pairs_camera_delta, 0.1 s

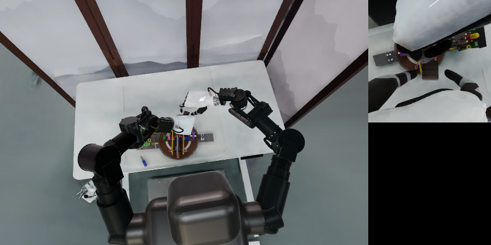R 14 -42 1018, -29 57 76, -95 -26 -17, 39, tips -32 126 186, -37 179 193, -34 130 137, -57 133 135, -75 133 133. L -8 21 1036, -20 11 97, 92 35 15, 28, tips 48 128 182, 54 171 190, 48 129 136, 70 130 131, 89 132 128. Camera 1244, -2 -36 -93

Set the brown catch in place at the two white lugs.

R: position x=-1 y=+1 z=+2 rotation rx=+0.6 ry=+0.6 rz=-0.2 grip=-1 thumb thumb_x=+0 thumb_y=+0 thumb_z=+0 | L: position x=+0 y=+0 z=+0 rotation rx=+0.1 ry=+0.1 rz=+0.0 grip=-28 thumb thumb_x=+0 thumb_y=-1 thumb_z=+0 index index_x=+0 index_y=+0 index_z=+0 ring ring_x=+0 ring_y=+0 ring_z=+0
